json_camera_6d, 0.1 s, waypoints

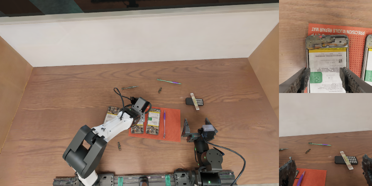R 267 133 694, -2 -86 52, 100 -1 1, 92. L -18 128 877, 5 8 100, 100 3 -6, 41. Camera 873, -2 -48 -88
{"right": {"position": [0.267, 0.133, 0.694], "rotation": [0.002, -0.516, -0.856, 1.000, -0.014, 0.011], "gripper": 0.092}, "left": {"position": [-0.018, 0.128, 0.877], "rotation": [0.037, -0.996, 0.078, 0.998, 0.032, -0.057], "gripper": 0.041}}

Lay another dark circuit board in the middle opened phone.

{"right": {"position": [0.267, 0.133, 0.694], "rotation": [0.002, -0.515, -0.857, 1.000, -0.014, 0.011], "gripper": 0.092}, "left": {"position": [-0.012, 0.114, 0.876], "rotation": [-0.022, -0.999, 0.037, 0.999, -0.024, -0.047], "gripper": 0.040}}
